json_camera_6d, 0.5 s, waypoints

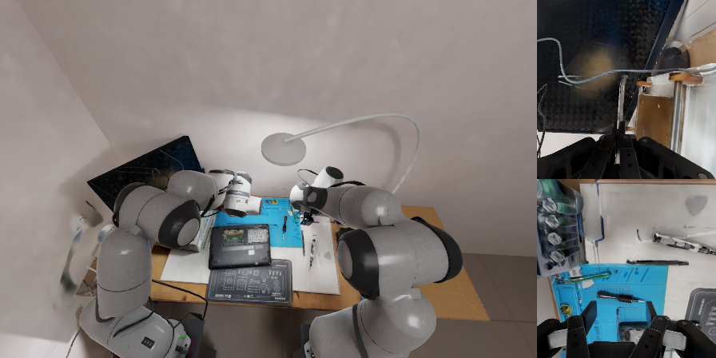R 160 180 1095, -22 59 78, -1 80 -61, 66. L -363 101 1101, -94 -5 33, 24 59 78, 3. Camera 1086, 3 -65 -76
{"right": {"position": [0.160, 0.180, 1.095], "rotation": [0.977, 0.139, 0.164, -0.011, 0.796, -0.605], "gripper": 0.066}, "left": {"position": [-0.363, 0.101, 1.101], "rotation": [0.229, -0.809, 0.541, 0.237, 0.585, 0.775], "gripper": 0.003}}

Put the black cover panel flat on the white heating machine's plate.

{"right": {"position": [0.161, 0.182, 1.092], "rotation": [0.977, 0.136, 0.162, -0.009, 0.794, -0.608], "gripper": 0.066}, "left": {"position": [-0.368, 0.108, 1.103], "rotation": [0.188, -0.804, 0.564, 0.241, 0.594, 0.767], "gripper": 0.000}}
